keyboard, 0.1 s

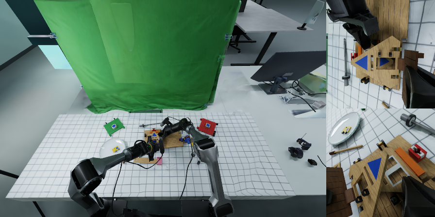R -37 864 499, -77 64 4, 36 38 85, 0. L -68 822 373, 21 87 44, 11 42 -90, 4. Camera 899, -1 76 65, 100 1 0

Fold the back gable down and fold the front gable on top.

L> f3 s1 x4
